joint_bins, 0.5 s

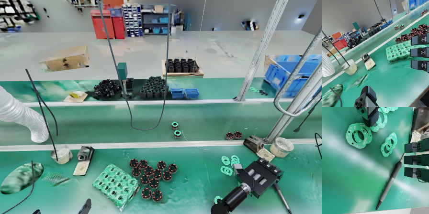R joints 97 -84 -108 -46 86 -97 -66, 395 -454 31, 5 -18 -98, 11 98 -18, 97, tips -113 -48 141, -146 -156 135, -122 -179 135, -95 -196 128. L joints -9 -65 -158 134 -116 -81 -17, 219 409 141, 89 29 -35, 30 -95 -3, 114, tips -111 41 144, -161 174 130, -136 197 130, -109 215 122. Torso joints 27. Base. Camera 41 2 816, 75 0 -66, 0 -100 0

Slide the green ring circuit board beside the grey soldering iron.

127 128 127 131 128 127 131 215 128 128 128 128 128 128 128 128 128 128 128 128 128 128 128 128 128 128 128 255 128 128 128 128 128 128 128 128 128 128 128 128 128 128 128 128
